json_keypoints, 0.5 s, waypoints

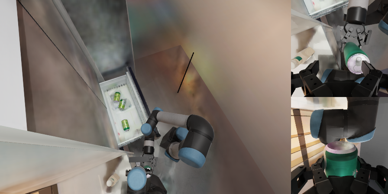R 148 93 471, -34 94 11, -94 -34 0, 59. L 195 102 634, 0 1 -100, -89 -45 0, 85. Camera 200 10 1546, 16 -35 -92, -91 -42 0
{"right": {"points": [188.9, -18.9, 458.6, 185.5, 106.7, 471.4, 111.2, 79.9, 471.5]}, "left": {"points": [195.1, 101.6, 753.8, 148.2, 78.6, 633.7, 241.7, 126.2, 633.9]}}

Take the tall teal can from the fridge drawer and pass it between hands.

{"right": {"points": [188.8, -18.9, 458.7, 166.6, 99.9, 471.6, 130.1, 86.7, 471.7]}, "left": {"points": [145.4, 92.5, 763.7, 96.0, 74.5, 643.7, 194.7, 110.3, 643.7]}}
